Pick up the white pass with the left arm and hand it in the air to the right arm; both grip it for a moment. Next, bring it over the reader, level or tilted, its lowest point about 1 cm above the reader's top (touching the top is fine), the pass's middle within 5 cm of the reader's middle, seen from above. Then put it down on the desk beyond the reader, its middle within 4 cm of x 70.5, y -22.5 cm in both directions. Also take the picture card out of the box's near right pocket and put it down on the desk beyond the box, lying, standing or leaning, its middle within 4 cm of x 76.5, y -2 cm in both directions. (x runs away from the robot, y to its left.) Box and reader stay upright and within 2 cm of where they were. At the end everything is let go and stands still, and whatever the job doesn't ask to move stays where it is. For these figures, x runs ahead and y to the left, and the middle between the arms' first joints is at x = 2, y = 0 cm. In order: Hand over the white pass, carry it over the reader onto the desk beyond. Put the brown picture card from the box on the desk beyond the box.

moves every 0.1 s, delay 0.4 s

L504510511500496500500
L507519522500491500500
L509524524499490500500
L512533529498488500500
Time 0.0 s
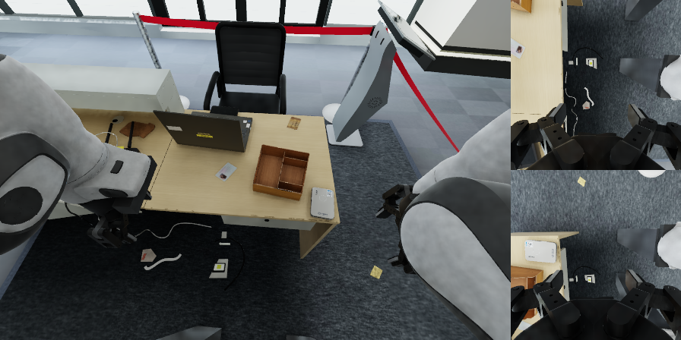C556 R571604281501600498491498400085e559516165 L441603292501600499496499400085e434515176

L515537533497486500500
L516538537497485499500
L517538539497484499500
L516538541497484499500
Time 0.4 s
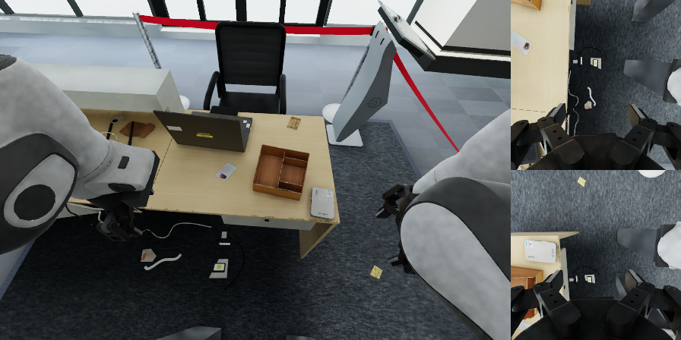C556 R571604281501600498491498400085e559516165 L442606297500600502503502400085e435513181

L515538541497484499500
L515538541497484499500
L515539541497483498500
L515538541497483498500
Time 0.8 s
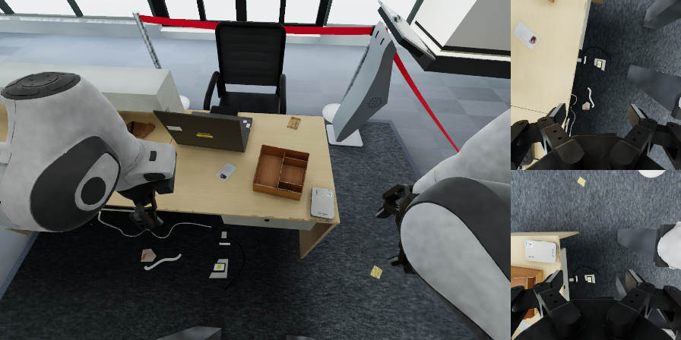C556 R571604281501600498491498400085e559516165 L446616307499600503517503401085e437510194

L515539541497483498500
L515539541497483498500
L515539541498484499500
L515539541498484499500
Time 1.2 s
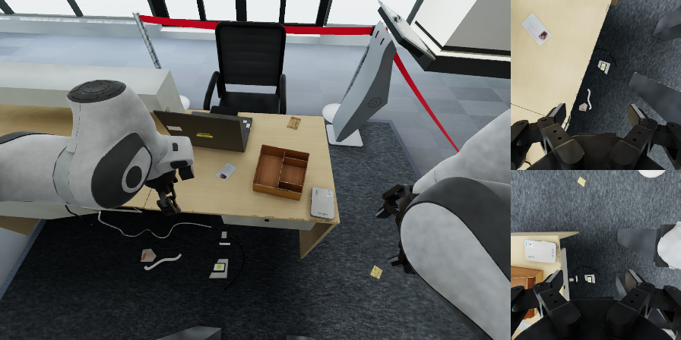C556 R571604281501600498491498400085e559516165 L449625317499600502531502405085e439508211

L514540542498484499500
L513540541498485500500
L512540542498485500500
L512541542498485501500
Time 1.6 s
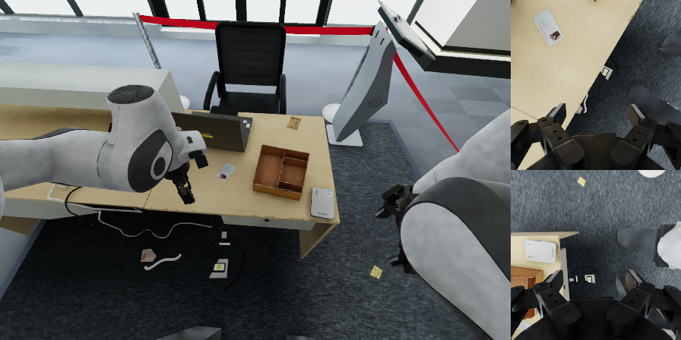C556 R571604281501600498491498400085e559516165 L454634327500600502546501411085e440510227

L512540542499485501500
L514541542499485502500
L514541542499485502500
L513539540499486502500
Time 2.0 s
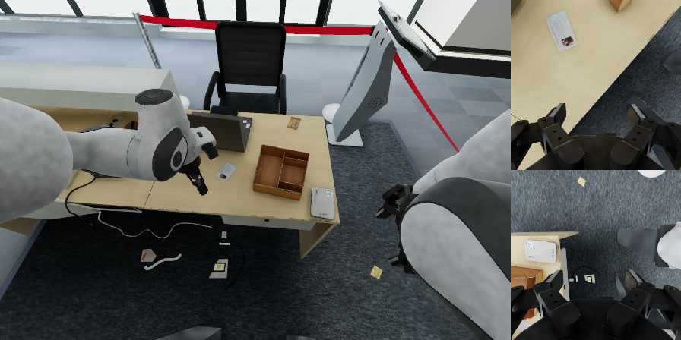C556 R571604282501600498491498400085e559516165 L457642336501600501557500418085e441513240

L509532532499490502500
L506528528499492502500
L505524525500493502500
L504522522500493502500
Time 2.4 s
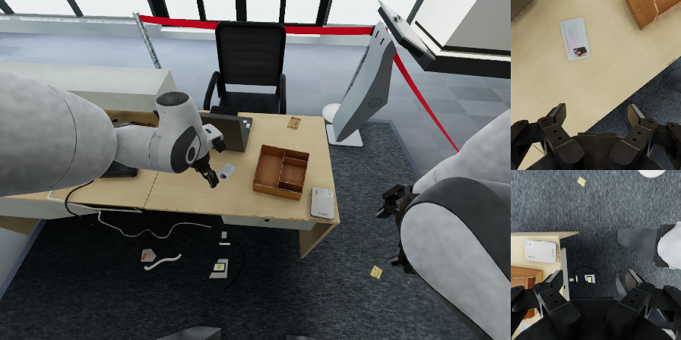C556 R571604282501600498491498400085e559516165 L460652347502600501569499428085e442520253

L504520520500493502500
L503519517500494502500
L503517515500495502500
L502516513500496502500
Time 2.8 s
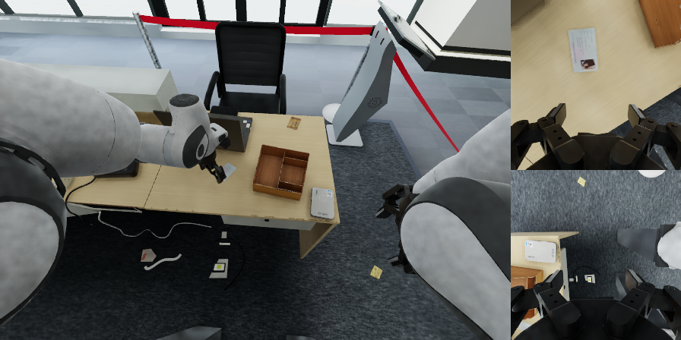C556 R571604282501600498491498400085e559516165 L463658354502600500575499434085e444526261

L502515512500496502500
L502515512500496502500
L502515512500497502500
L502513510500498502500
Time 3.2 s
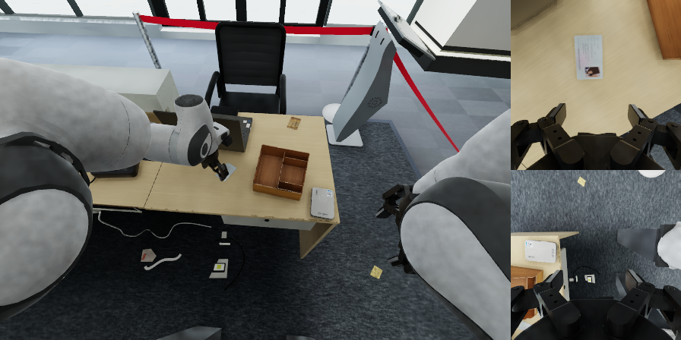C556 R571604282501600498491498400085e559516165 L464661358502600501579499438085e445529265

L501512507
L500510505
L500509504
L499508504
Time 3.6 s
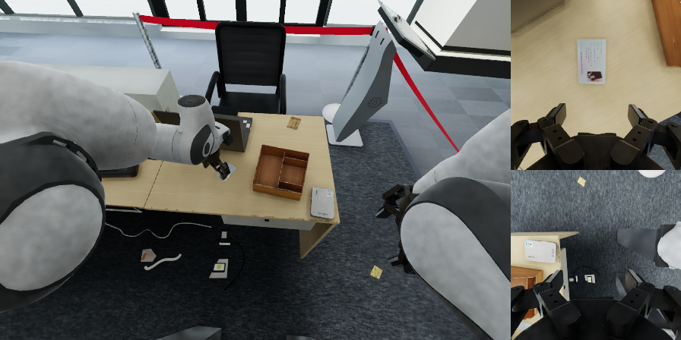C556 R571604282501600498491498400085e559516165 L465663360501600501580499440085e445531267

L499508504
L500508504
L500506503
L500504502
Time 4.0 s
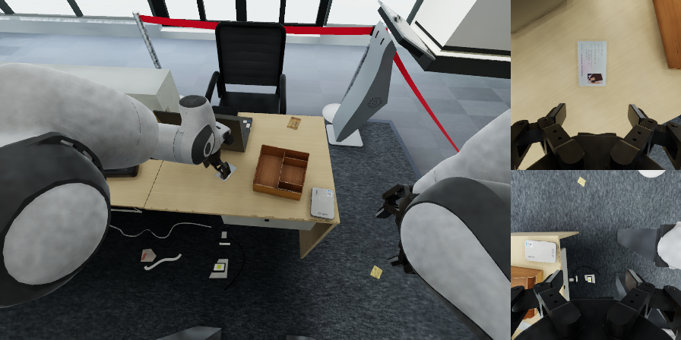C556 R571604282501600498491498400085e559516165 L465664361501600501581499441085e446532268

hold
hold
L499497500
L500497499
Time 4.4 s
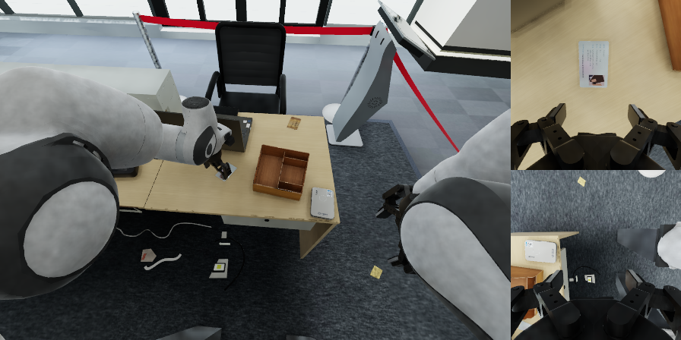C556 R571604282501600498491498400085e559516165 L465666361500600501581500441085e446533269

L500498499
L500498498
L500498498
L500498498
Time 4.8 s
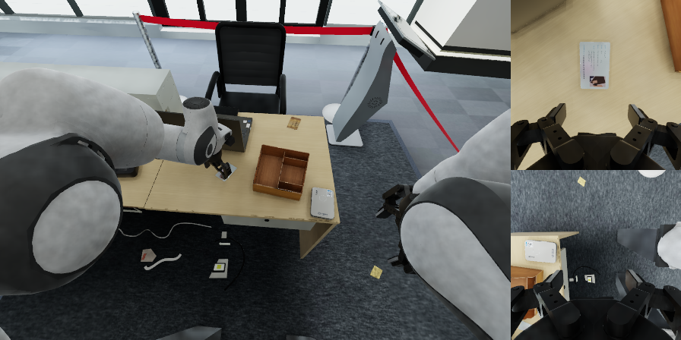C556 R571604282501600498491498400085e559516165 L465666362500600501581501441085e446534269

L500498498
L500498498
L502510504499500500480
L503519508499500500480
L504523511499500500482
L505528512
L505529513
L504528512
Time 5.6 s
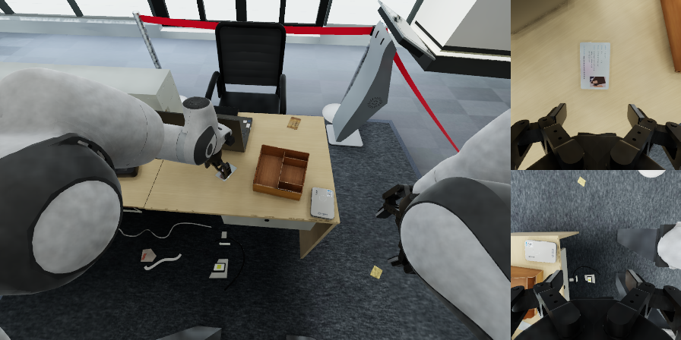C556 R571604282501600498491498400085e559516165 L465667362500600501581501441068e446535270

L503524512
L503520511
L502517510
L502516509
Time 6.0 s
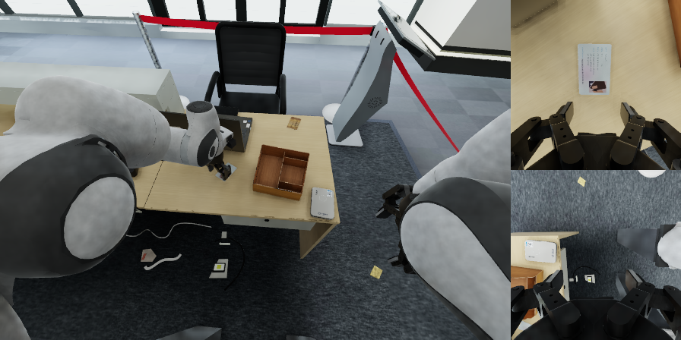C556 R571604282501600498491498400085e559516165 L466672363500600500581500441065e447538273

L502515509
L502516508
L501513508
L501511507
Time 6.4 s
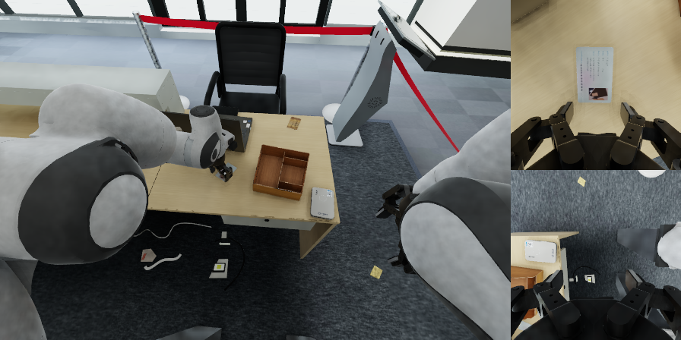C556 R571604282501600498491498400085e559516165 L467677365500600499581500441065e447541275

L501508507
L500507506
L500506506
L500506505
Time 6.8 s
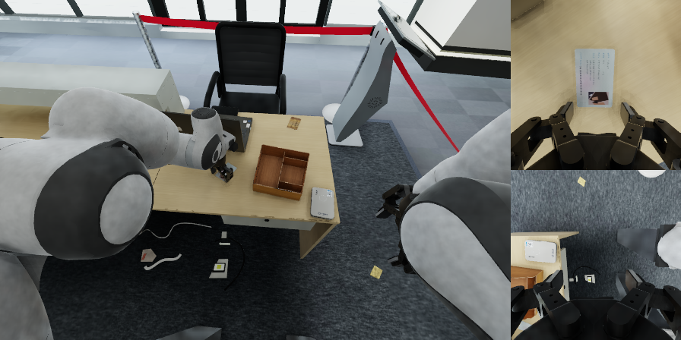C556 R571604282501600498491498400085e559516165 L467679365500600499581500441065e448543277

L501505503
L501503502
hold
hold
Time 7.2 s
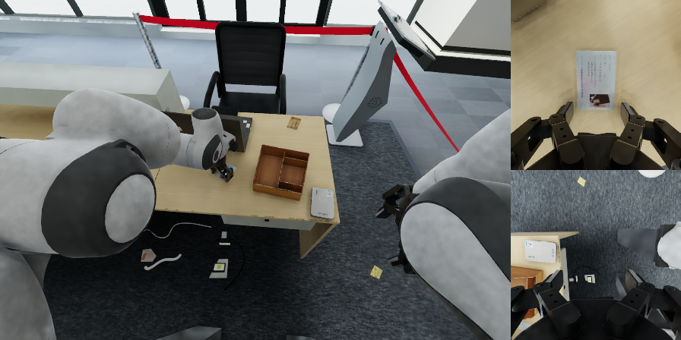C556 R571604282501600498491498400085e559516165 L467680366500600500581500441065e448544277

L499498500
L499498499
L499498498
L500499498
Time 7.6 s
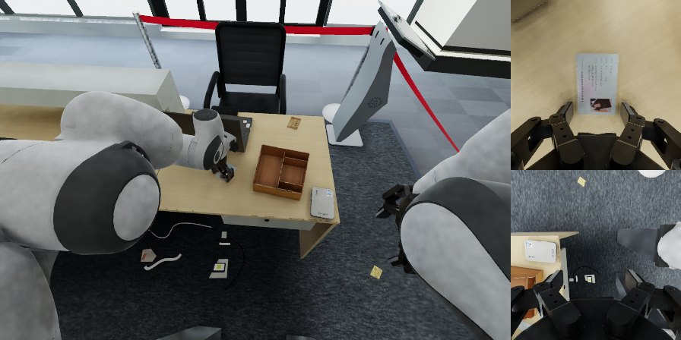C556 R571604282501600498491498400085e559516165 L467681367500600500581500441065e448545278

L500499498
L500499498
L500499498
L500499498
L500500498500500500480
L500501498500500500480
L500501498500500500481
L499499497
L499501496499500500495
